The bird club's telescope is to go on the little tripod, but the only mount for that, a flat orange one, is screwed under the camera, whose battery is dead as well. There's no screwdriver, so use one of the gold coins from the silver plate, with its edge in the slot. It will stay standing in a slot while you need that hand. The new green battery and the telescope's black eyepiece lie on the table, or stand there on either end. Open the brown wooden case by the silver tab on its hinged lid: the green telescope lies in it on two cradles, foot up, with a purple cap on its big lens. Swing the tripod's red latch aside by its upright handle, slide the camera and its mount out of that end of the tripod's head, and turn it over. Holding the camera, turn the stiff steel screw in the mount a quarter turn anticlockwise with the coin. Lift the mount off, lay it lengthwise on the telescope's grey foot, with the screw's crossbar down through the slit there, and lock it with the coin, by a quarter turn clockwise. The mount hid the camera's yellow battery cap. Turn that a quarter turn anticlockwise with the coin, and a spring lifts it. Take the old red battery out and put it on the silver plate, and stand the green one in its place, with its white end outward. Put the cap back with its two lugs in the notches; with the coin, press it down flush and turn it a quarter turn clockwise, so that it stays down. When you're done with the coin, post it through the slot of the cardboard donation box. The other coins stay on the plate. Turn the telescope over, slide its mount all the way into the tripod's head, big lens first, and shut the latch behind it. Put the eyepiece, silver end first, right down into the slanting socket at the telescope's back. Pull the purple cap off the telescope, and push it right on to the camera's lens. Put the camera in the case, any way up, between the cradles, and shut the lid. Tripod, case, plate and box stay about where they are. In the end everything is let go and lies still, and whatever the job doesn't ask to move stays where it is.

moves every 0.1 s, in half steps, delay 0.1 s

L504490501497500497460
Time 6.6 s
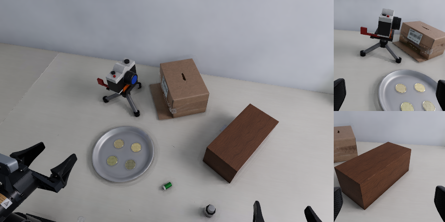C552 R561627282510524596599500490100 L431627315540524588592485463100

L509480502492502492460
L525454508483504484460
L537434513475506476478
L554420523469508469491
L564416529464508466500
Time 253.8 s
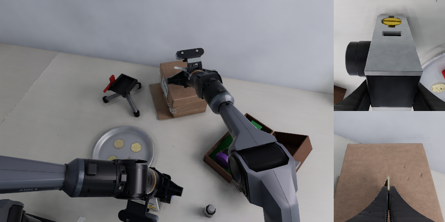C552 R516640399482558579597501522001 L493647302512594531404503529042

R496502509 L473514507502498514490
R496502509 L475514507502498514490
R496502509 L475514507502498514490
R498500507 L473514507502498514490
L475514507502498514490
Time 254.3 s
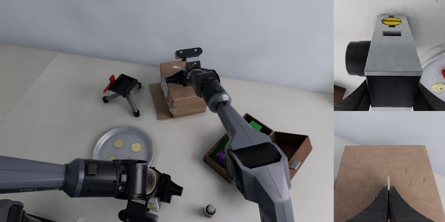C552 R515642401482559579597501522001 L493647302512594532404503528042

R499496498 L473514507502498514490
R499494498 L473514507502498514490
R499494498 L475514507502498514490
R499494498 L475514507502498514490
R499494498 L473514507502498514490
R499494498 L473514507502498514490
R499494498 L473514507502498514490
R500492500 L475514507502498514490
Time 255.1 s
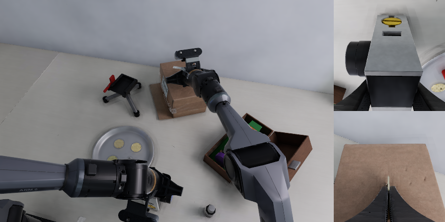C552 R515642401482559578597500522001 L493647302512594532404503528042

R498492501 L473514507502498514490
R498492501 L477514506501498512490
R500496500 L477514506501498512490
R500496500 L477514506501498512490
L477514506501498512490
R500496500 L477514506501498512490
R500496500 L479514506501498512490
R500496500 L479512506501498510490
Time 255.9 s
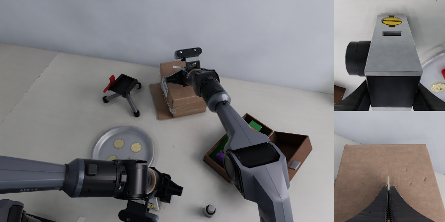C552 R515642401482559578597500522001 L493647302512594532404502528042

L480512503501498510490
R500496500 L482512503500498508490
L482512503500498508490
L482512501498500509490
L482512501498500509490
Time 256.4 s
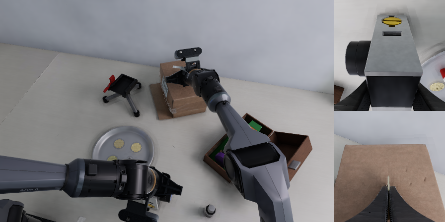C552 R515642401482559578597500522001 L493647302511594533404502528042

L482512503500500508490
L482512503500500508490
L482512501498500509490
R500502500 L482512501498500509490
R500504500 L482512503500500508490
R500508500 L482512501500500508490
R500512500 L482512501498500509490
R500516500 L482512501498500509490
R501518502 L482512501500500508490
R501518502 L482512503500500508490
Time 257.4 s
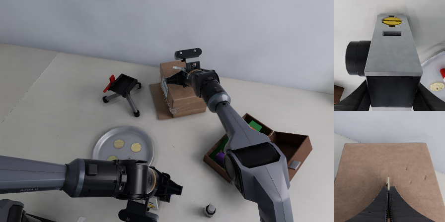C552 R515643401482560578597500522001 L493647302511594533404502528042

R499518502 L482512501498500509490
R499518502 L482512501498500509490
R501518502 L482512501500500508490
R501518502 L482512501500500508490
R500518500 L482512501498500509490
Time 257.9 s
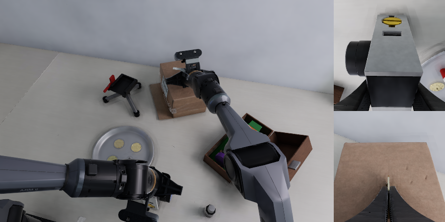C552 R515643401481559579597501522001 L493647302511594533404502528042

R501516502 L482512501498500509490
R501516502 L482512501500500508490
R501514502 L482512503500500508490
R501514502 L482512501498500509490
R501514502 L482512501498500509490
R500514500 L482512501500500508490
R500510500 L482512501500500508490
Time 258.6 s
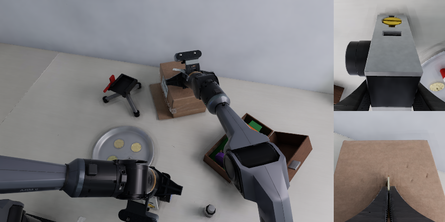C552 R515644401481559579597501523001 L493647302511594533404502528042

R500506500 L482512501498500509490
R500506500 L482512501498500509490
R500506500 L482512503500500508490
R500504500 L482512501500500508490
L482512501498500509490
L482512501498500509490
L482512501500500508490
L482512501500500508490
R500502500498500501514 L485510500500500508490
R500502500498500501514 L487510497500502508490
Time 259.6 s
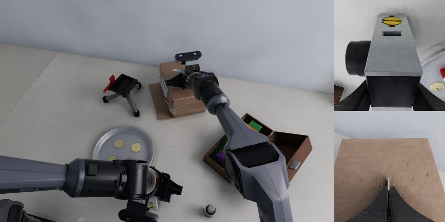C552 R515645401481559579597501523002 L493647302511594533404502528042

R500502500498500501510 L489508497500502506490
L489508497
L491506498
L491506498499500504490
R501496498 L491506498499500504527
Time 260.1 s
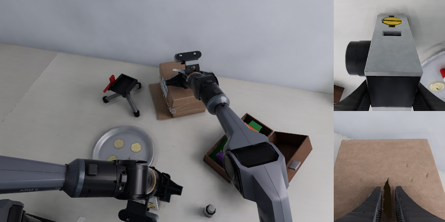C552 R515645401481559579597501522014 L493647302511594533404502528042

R501490498 L491506498499500504527
R505474497 L493506498499500504523
R509458495 L499500496498500501505
R517440477502500499540 L502488493
R525424460504500501540 L502480491
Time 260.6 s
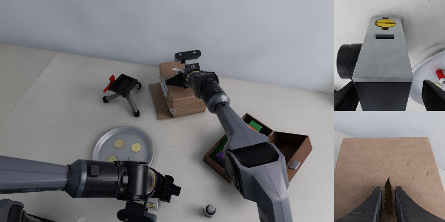C552 R515643400481561577597501523029 L491648303508594533404498528067

R522438467504502501540 L502482491
R536448464504502501536 L507468486
R545458453502502499523 L508452483500502492500
R557458441499500498507 L507442480500500492500
R563456440498500499500 L505434480499500490500
